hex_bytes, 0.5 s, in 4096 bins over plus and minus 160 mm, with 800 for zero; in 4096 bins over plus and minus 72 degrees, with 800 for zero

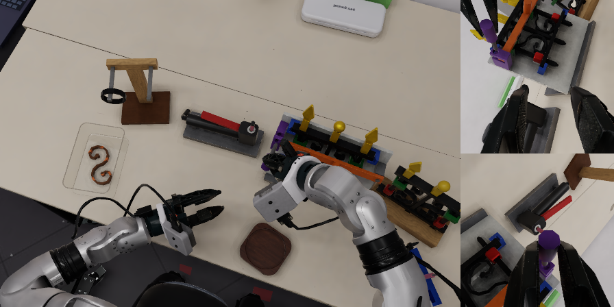R 70 723 256, -48 74 46, -56 -67 49, 16. L -26 804 208, 94 4 34, 16 83 -53, 36. Camera 922, 0 93 36, 100 0 0

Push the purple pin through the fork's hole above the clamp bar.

7BA7F0826800800800FF18008008008008008008F7
